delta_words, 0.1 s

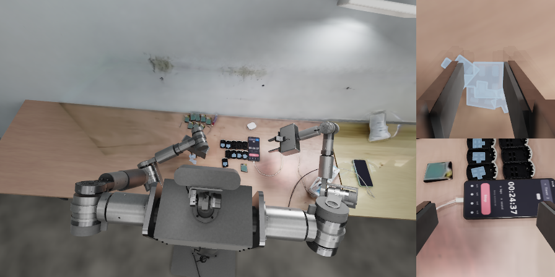R 361 1088 553, -64 77 7, 12 1 99, 62. L -66 1207 549, -9 100 4, 88 9 -47, 23. Camera 1236, 1 88 48, 100 -1 0

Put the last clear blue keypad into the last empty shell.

R right 0 tipaway 0 close 1 L right 23 up 21 away 4 tipnear 1 cw 9 tipright 3 close 6
